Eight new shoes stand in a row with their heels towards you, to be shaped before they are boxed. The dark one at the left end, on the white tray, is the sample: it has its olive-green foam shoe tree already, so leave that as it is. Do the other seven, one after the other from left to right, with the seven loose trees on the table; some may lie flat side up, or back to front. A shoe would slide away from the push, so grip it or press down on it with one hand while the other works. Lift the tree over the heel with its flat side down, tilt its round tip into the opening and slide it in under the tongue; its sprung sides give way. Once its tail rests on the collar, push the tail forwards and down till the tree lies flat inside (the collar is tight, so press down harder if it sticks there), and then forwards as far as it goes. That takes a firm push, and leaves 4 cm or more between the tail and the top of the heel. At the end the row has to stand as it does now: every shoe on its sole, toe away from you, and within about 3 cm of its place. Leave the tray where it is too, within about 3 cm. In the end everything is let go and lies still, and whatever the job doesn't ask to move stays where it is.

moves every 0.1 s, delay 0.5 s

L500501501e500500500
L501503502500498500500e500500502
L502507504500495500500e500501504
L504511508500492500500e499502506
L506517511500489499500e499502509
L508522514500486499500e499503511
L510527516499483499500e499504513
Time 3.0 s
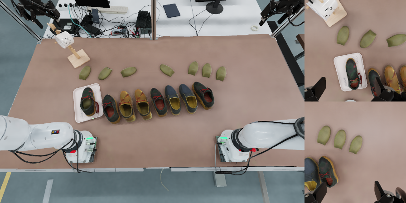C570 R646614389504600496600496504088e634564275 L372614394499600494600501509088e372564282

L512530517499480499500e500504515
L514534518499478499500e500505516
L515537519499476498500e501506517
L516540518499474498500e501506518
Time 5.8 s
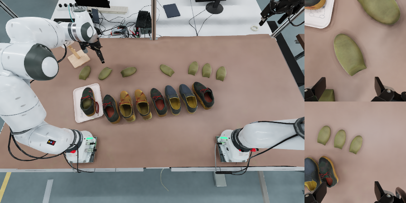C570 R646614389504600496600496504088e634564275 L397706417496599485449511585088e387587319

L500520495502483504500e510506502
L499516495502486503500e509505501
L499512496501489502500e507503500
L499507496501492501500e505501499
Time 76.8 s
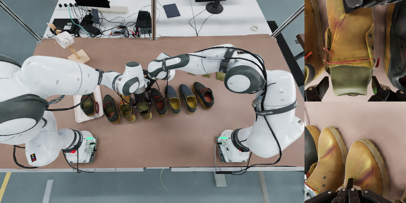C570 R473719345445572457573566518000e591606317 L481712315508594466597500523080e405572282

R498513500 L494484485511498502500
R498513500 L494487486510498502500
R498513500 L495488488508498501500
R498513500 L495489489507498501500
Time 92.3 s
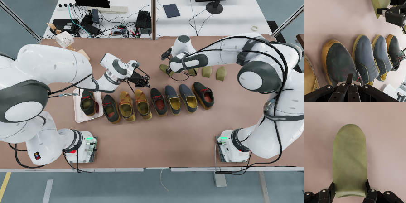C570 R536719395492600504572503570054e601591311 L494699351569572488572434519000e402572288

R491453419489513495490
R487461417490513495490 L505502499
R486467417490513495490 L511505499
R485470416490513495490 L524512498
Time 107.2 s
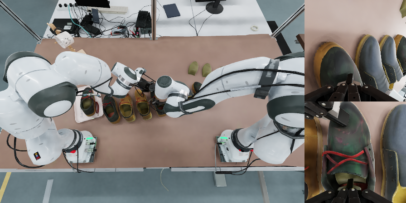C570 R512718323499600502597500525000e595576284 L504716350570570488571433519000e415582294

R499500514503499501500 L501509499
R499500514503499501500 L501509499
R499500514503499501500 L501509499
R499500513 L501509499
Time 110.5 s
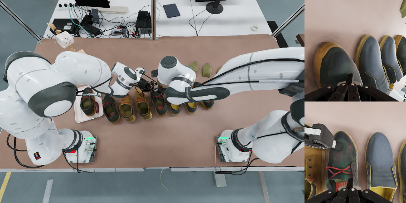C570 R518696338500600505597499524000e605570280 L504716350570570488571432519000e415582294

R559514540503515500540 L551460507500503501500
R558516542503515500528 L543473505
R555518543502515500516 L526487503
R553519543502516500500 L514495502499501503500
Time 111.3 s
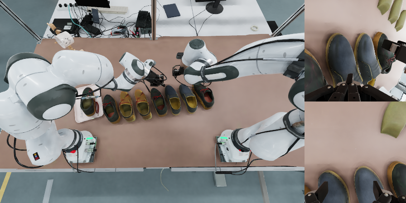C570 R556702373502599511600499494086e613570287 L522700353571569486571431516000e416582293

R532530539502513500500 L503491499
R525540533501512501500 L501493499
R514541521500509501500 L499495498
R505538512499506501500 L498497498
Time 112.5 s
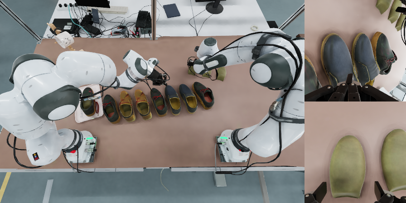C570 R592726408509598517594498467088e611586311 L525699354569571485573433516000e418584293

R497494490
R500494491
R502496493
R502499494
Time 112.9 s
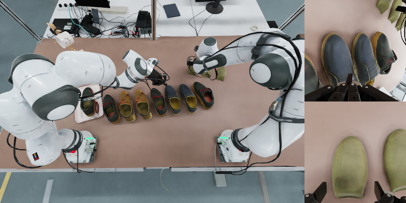C570 R591726408508598517594499465088e611586311 L525699354569571485573433516000e418584292

R501501496
R501502498
hold
R499501502
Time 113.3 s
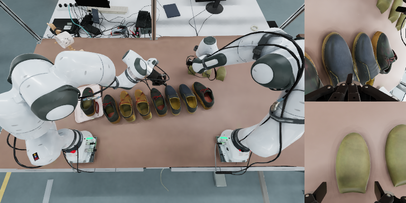C570 R589725407506599516593500464088e611585310 L524699353569571485573433517000e418583292

R499500503
R499500503
R500500503
R500500503
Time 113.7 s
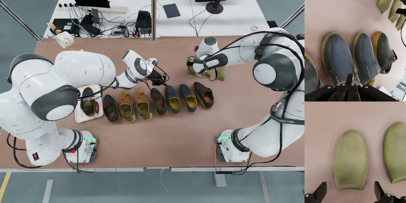C570 R589724405506599515593499463088e611584310 L524699353569571485573433517000e418583292

R500500503
R500500503
R501501502
R501501502
R500505501
R499510499
R499520500
R500529501
R500533502
R501532503
R500524504
R499515505
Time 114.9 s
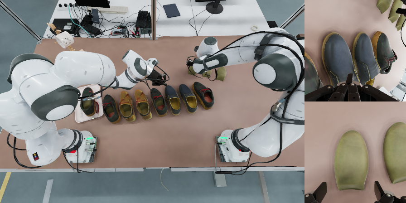C570 R589724405506599516593500464088e611584310 L524699353569571485573433517000e418583292

R499508507
R498505507
R498505507
R499506506
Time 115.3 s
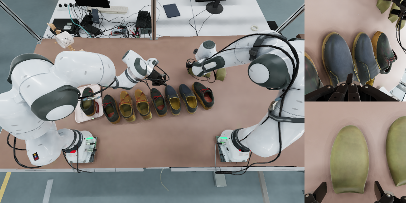C570 R589730404506599516593500464088e610587312 L524699353569571485573433517000e418583292

R499506505500501500460
R500506504500501500460
R500505503500500500460
R500503502500500500460
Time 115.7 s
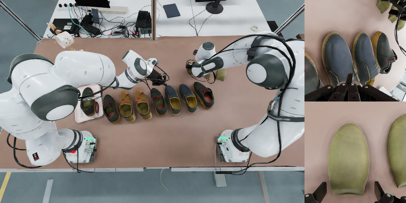C570 R589733404506599516593500464088e609588313 L524699353569571485573433517000e418583292

R501503499499500500460
R502504497499500499460
R502504497499500499460
R502504497499500499460
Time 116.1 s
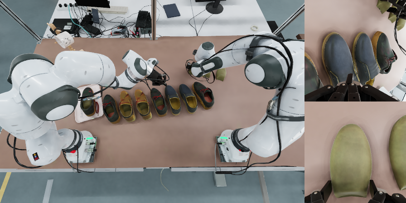C570 R589733406506598516593500464065e609589314 L524699353569571485573433517000e418583292

R502504497
R502504497
R502504497
R501504497
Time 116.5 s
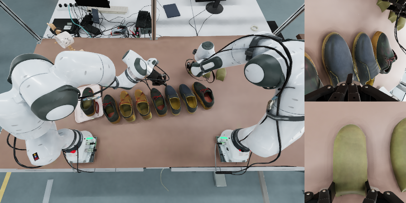C570 R589733406506598517593500464054e609589314 L524699353569571485573433516000e418583292

R502498496
R502491496
R501474489498499500490
R500458483497498500490
R495441466494495500490
R489427452492491501490
R483421435490487502490
R480420423489486503490
R480424417488485503490
R481428416488485503490
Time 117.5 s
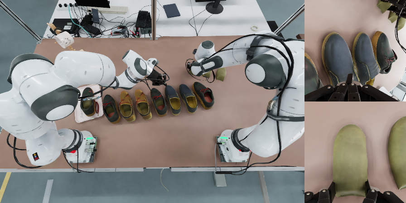C570 R589732406507599515593499463054e609589314 L524699353569571485573433516000e418583292

R481435417488485503490
R481440419488485503490
R478451420489485503490
R475460421489485503490
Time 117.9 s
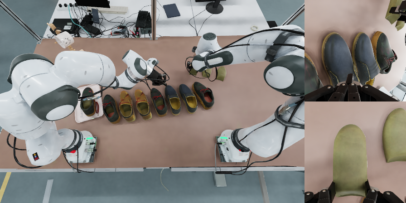C570 R583714391506600503596495473054e614577301 L524699353569571485573433516000e418583292

R472468419489485503490 L505505500
R470473417489485503490 L510510500
R469474416488485503490 L522521499
R469474416488485503490 L532531499
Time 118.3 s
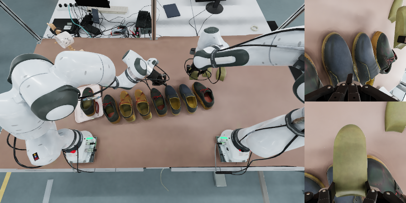C570 R575698370505599488599493487054e619569287 L525699353569571485573433516000e418583292

R470474417489485503490 L533536500
R471474418489485503490 L531538501
R475481421491487503490 L522532503
R478488425493489503490 L515525504500497498500
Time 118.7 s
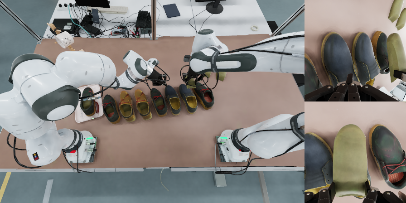C570 R564691347506597475600494501054e620566279 L526700353568571485573433516000e419584293

R487495441497493503490 L509515505500498498500
R496500454500496502490 L506507504500498498500
R504498473502498502490 L505501503500498497500
R507495486503500502490 L504498502500498497500
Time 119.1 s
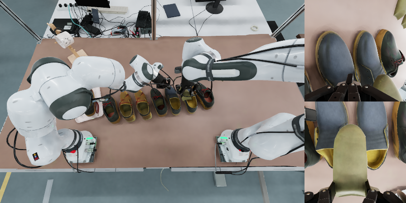C570 R552687323509592462599496515054e619565274 L533710351567572484574435515000e425591295

R507492494503501503490 L503498502499498497500
R507490496504501503490 L502499501499498498500
R507490497504501503490 L502499501499498498500
R507490497504501503490 L502499501
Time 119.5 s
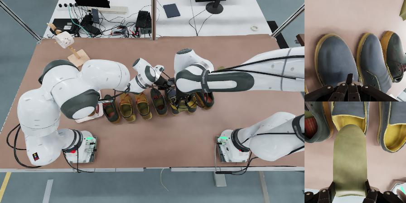C570 R545687307512589456597498523054e617565272 L535716352567573484575435515000e428596296

R507490497503501503490
R505490498503500502490
R502492500502500502490
R499494501
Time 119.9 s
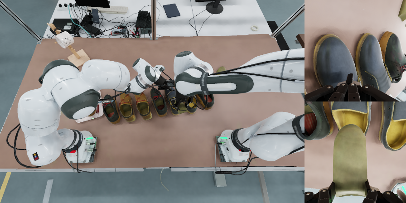C570 R544689304512589456597498524054e617565272 L535716352567572485574434515000e428596296

R498498502
R498501502
R498503501
R498503501
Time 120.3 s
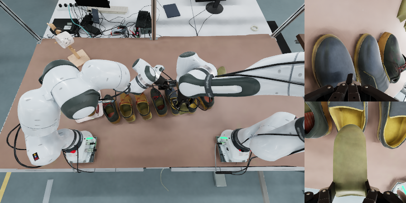C570 R547687303511590458597499523054e620564268 L536715352569571485573433516000e428596296

R498503501
R498503501
R498503501
R498503501
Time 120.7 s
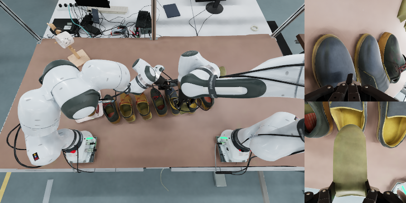C570 R547685303510591459597500523054e622563266 L536715352569571485573433516000e428596296

R498502501
R498501502
R497500502
R497498502
R497497502
R498497501
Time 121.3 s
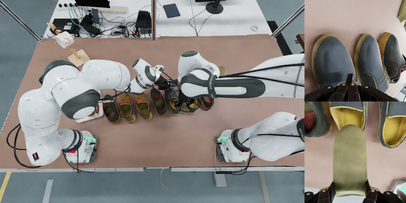C570 R547686303510591459597500523054e621563266 L536715352569571485573433516000e428596296

R499498501
hold
hold
hold
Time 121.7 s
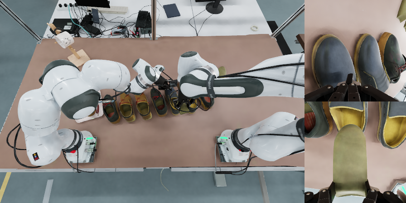C570 R546687303510590459597500523054e621564267 L536715352569571485573433516000e428596296

R502500499
hold
hold
hold
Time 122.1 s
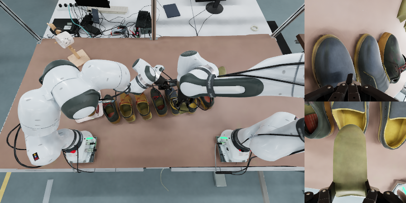C570 R546686304509591459597500523054e621564267 L536715352569571485573433516000e428596296

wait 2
R500499501 L500502499
R499498502501501499490 L500505500
R499504503 L500507500
R499511504 L500509500
R499521504 L501508500
R498530505 L501507501
R498535507501501499490 L501506501
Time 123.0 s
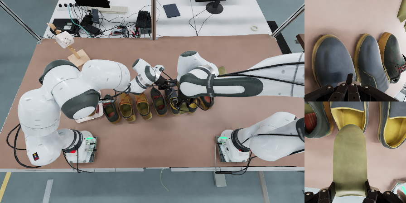C570 R546686304510590458597500523054e621564267 L536716352569571485573433516000e429596296

R499537507 L501506501
R499536513 L500507500
R498533519504500500490 L499507500
R497529524505499501490 L498508499
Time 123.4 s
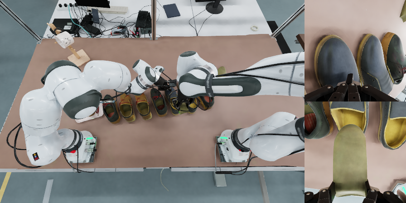C570 R546688304510590458597500523054e619564269 L535718352568572485573434516000e429597297

R496526527506498501490 L497510499
R496524529507498501490 L497510499
R495522531507497500490 L497510498
R495521533508497500490 L497510498
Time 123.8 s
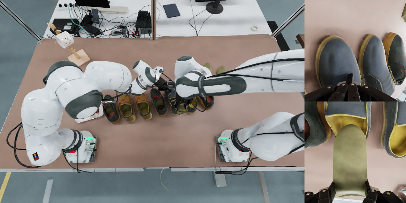C570 R545698306510590457598499521054e615566275 L535720352568572485573434516000e430598297

R494520535509497501490 L497510498
R494517531508498501490 L497510498
R496514525508498501490 L497510498
R498509517506498500490 L497510498
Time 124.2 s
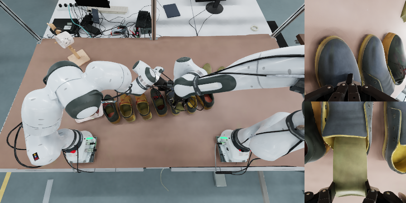C570 R543705312508591460598500519054e611568280 L535720352569571485573433516000e430598297

R499505511505497500490 L497510498
R500502507504498499526 L497510498
R501502506504498499526 L497510498
R501502505504498499526 L497510498
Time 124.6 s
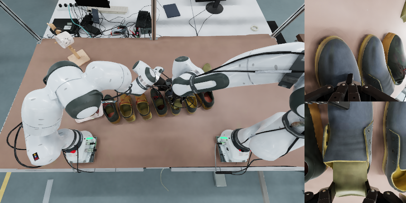C570 R542710320507593465598500520054e608571284 L535720352569571485572433516000e430598297

R501502504503498499521 L497510498
R501502503503498499509 L497510498
L497510498
L497510498
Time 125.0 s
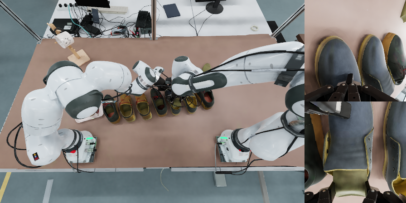C570 R541711323506594467598500520056e607571286 L535720352569571485572433516000e430598297

R499501498 L497510498
R499501497 L497510498
R500501497 L497510498
L497510498
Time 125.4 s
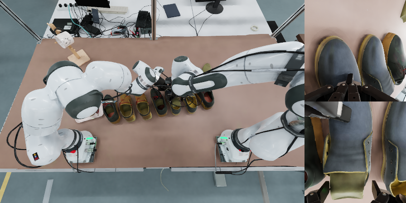C570 R542712324508595469598499522080e607571286 L536720352569571485572433516000e430598297

L497510498
R502496497501500501500 L497510498
R502492496503500501500 L497510498
R504485490508500502500 L497510498
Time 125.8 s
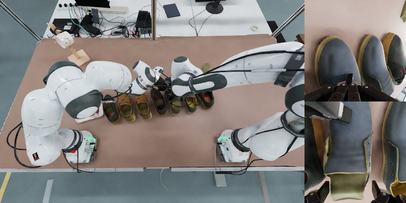C570 R541712324508595470598499522080e607571286 L536720352569571485572433516000e430598297

R506479485511500503500 L497510498
R509477483511500503500 L497510498
R512475481511500503500 L497510498
R514478484511500503500 L497510498
R514481486511500503500 L497510498
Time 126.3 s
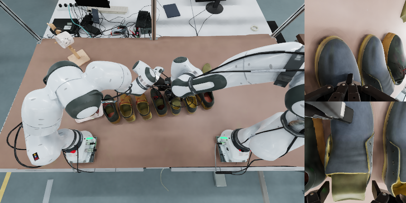C570 R540712324507595471598499522080e607571285 L536720352569571485572433516000e430598297

R513485487510500503500 L497510498
R512486488509500502500 L497510498
R511488492507500502500 L497510498
R510488492506500502500 L497510498
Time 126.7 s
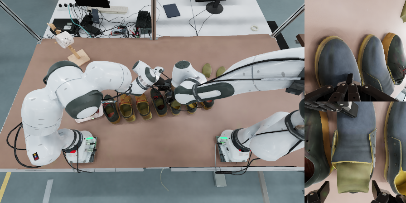C570 R539709321506598479598499522080e610569280 L536720352569571485572433516000e430598297

R510488493507501502500 L497510498
R510489493507501502500 L497510498
R509490494505500501460 L497510498
R509490495504500501460 L497510498
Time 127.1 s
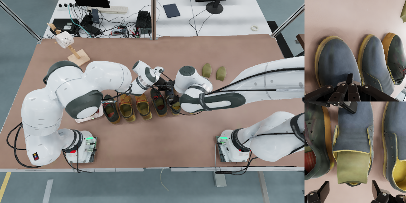C570 R541706317503599489597499522080e615565272 L536720352569571485572433516000e430598297

R508490498502500501460 L497510498
R508491499502500501460 L497510498
R508492499502500500460 L497510498
R508492499502500500460 L497510498
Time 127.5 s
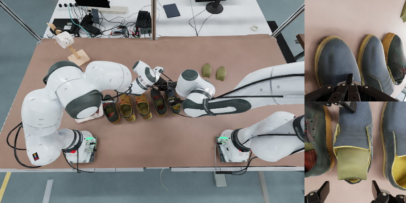C570 R541706316502600493598500522080e617565269 L536720352569571485572433516000e430598297

R507493499501501500470 L497510498
R505494499501501500484 L497510498
R504496499 L497510498
R502499499 L497510498
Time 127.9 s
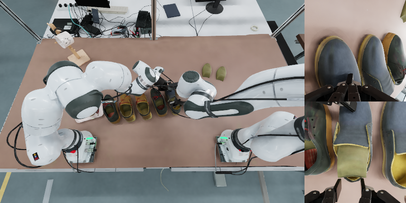C570 R542705315501600495597500522034e618564268 L536720352569571485572433516000e430598297

L497510498
L497510498
R498502500 L497510498
R498501500 L497510498
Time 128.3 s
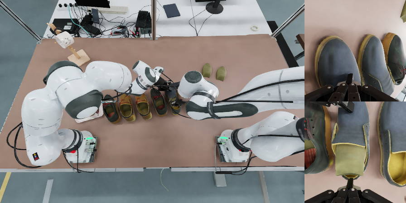C570 R543703315501600497598500522000e620564266 L536720352569571485572433516000e430598297

R498501500 L497510498
R498501500 L497510498
R497501500 L497510498
R497501501 L497510498
R497501501 L497510498
R497501501 L497510498
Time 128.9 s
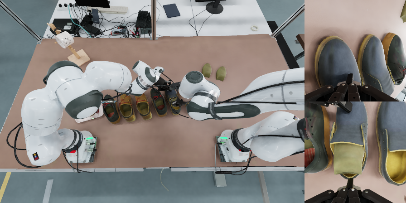C570 R544703314501600497598499522000e621563265 L536720352569571485572433516000e430598297

R497501501 L497510498
R497501501 L497510498
R498502501 L497510498
R498502500 L497510498
R499502500 L497510498
L497510498
L497510498
L497510498
L497510498
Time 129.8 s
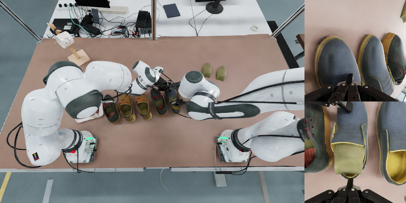C570 R544703315501600497598499522000e621563265 L536720352569571485572433516000e430598297

L497510498
R500503503501500501500 L497510498
R499507506502500501500 L497510498
R498514509504500502500 L497510498
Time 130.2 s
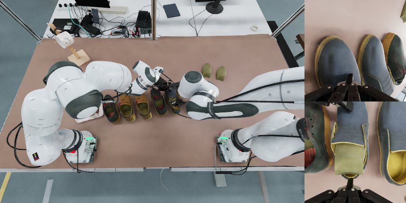C570 R543703314502600496598499522000e620564266 L536720352569571485572433516000e430598297

R498520511505500502500 L497510498
R500524511506499502500 L497510498
R503526509506499501500 L497510498
R504526509506499501500 L497510498
R504525509506500502500 L497510498
R504524509506500502500 L497510498
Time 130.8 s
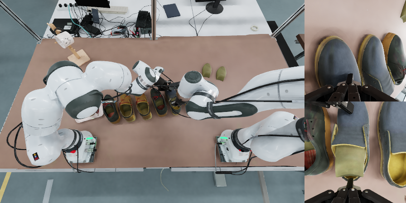C570 R542704316501600498598500521000e619564267 L536720352569571485572433516000e430598297

R505524509506500502500 L497510498
R505521507505499502500 L497510498
R504520505504499503500 L497510498
R504523504503499503500 L497510498
